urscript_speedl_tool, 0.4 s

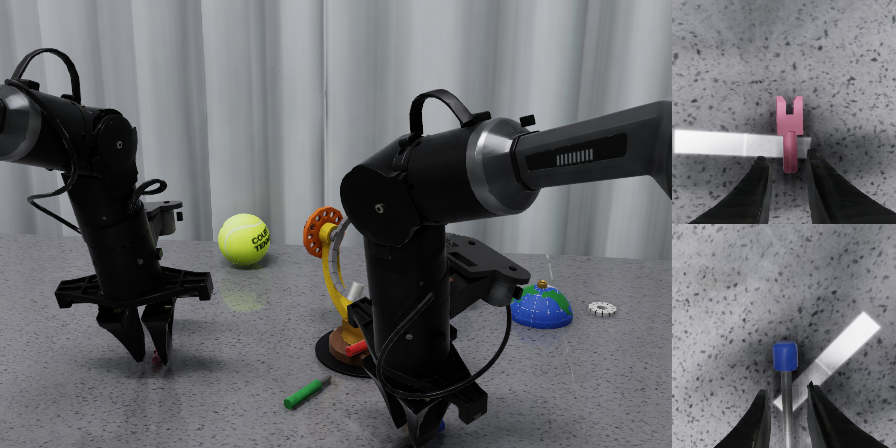R 65 364 580, 7 96 26, 57 17 -80, 18. L -182 370 719, 10 97 24, 99 -9 -7, 19. Camera 391, 0 32 95, 100 0 0

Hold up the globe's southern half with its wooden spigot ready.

speedl(in_tool([-0.034, -0.044, -0.095, 0.30, -0.11, -0.19]), a=5) # right
rq_move(63) # right
speedl(in_tool([0.000, 0.002, -0.021, 0.00, 0.01, 0.00]), a=5) # left
rq_move(205) # left
